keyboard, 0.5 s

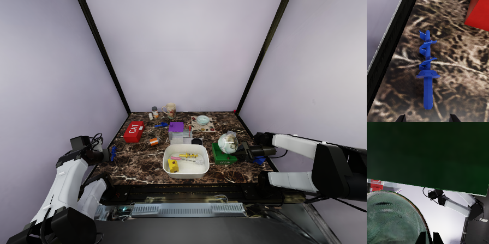R 270 505 321, -95 31 7, -3 15 -99, 8. L -465 559 336, -19 81 55, 94 0 33, 42. Camera 643, 0 65 76, 100 0 0

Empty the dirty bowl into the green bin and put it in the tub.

R> x8 L> x1
